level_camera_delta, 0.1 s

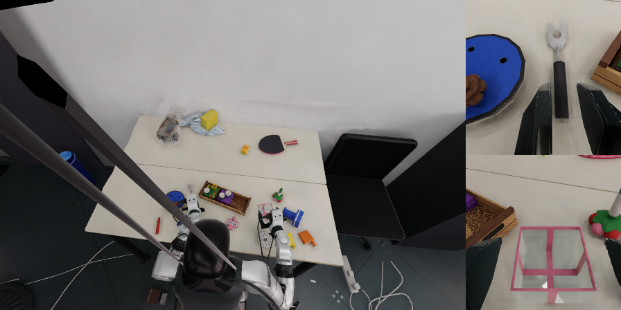R 195 933 405, -19 33 93, 98 3 19, 83. L -171 973 468, -23 50 84, 97 2 25, 22. Camera 1012, 2 79 62, 100 -3 0

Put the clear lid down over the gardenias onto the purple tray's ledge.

R498504506498499497500 L500500500500500500499
